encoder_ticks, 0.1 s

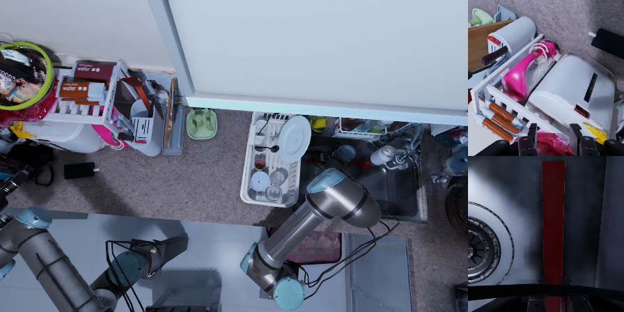R joints 57 -34 96 -162 -92 53, 633 -570 16, 12 -13 -99, 99 8 11, 21. L joints 143 -113 117 -131 -129 4, 284 628 633, 78 1 -62, -37 81 -46, 41. Camera 231 -67 1472, 23 3 -97, 14 -99 0
2695,1661,3144,205,997,2646,21,3677,761,3379,559,584,2091,41

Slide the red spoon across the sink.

2693,1655,3151,205,996,2649,0,3677,761,3379,559,584,2091,41
